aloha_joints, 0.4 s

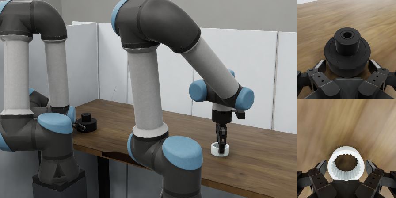R joints -201 -97 138 -131 -90 44, 368 -245 26, 0 0 -100, -91 -42 0, 77. L joints -146 -73 159 -203 -137 54, 294 389 23, 67 -43 -60, -55 -84 0, 85. Camera -924 -661 598, 84 48 -27, 49 -87 0
[-2.555, -1.273, 2.769, -3.548, -2.391, 0.946, 1.00, -3.503, -1.695, 2.412, -2.285, -1.572, 0.775, 0.91]

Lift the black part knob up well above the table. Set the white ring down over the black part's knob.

[-2.561, -1.256, 2.772, -3.583, -2.390, 0.938, 0.53, -3.502, -1.693, 2.414, -2.291, -1.574, 0.776, 0.41]
